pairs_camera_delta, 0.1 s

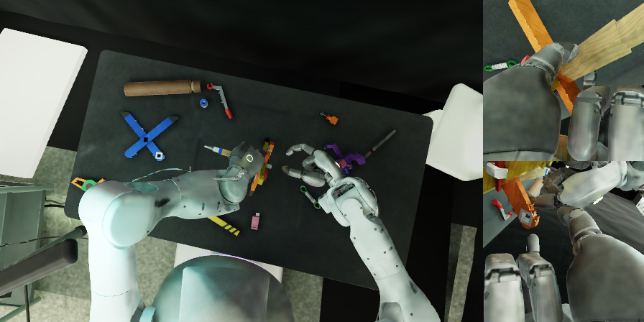R 135 3 1091, -91 -4 40, -26 82 -51, 39, tips -52 -72 200, -49 -120 200, -27 -79 96, -7 -82 91, 12 -87 82. L 31 4 1174, -5 -2 100, 36 -93 0, 14, tips -46 84 191, -50 113 194, -26 78 96, -7 82 92, 11 86 82. Camera 1287, 0 -4 -100

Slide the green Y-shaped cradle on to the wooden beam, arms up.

R: position x=-1 y=-1 z=+14 rotation rx=-2.4 ry=-1.3 rz=+1.0 grip=+3 thumb thumb_x=+0 thumb_y=+0 thumb_z=+0 index index_x=+0 index_y=+0 index_z=+0 | L: position x=+10 y=-3 z=+8 rotation rx=+1.8 ry=+2.4 rz=+0.4 grip=-14 thumb thumb_x=+0 thumb_y=+0 thumb_z=+0 index index_x=+0 index_y=+0 index_z=+0 middle middle_x=+0 middle_y=+0 middle_z=+0 ring ring_x=+0 ring_y=+0 ring_z=+0
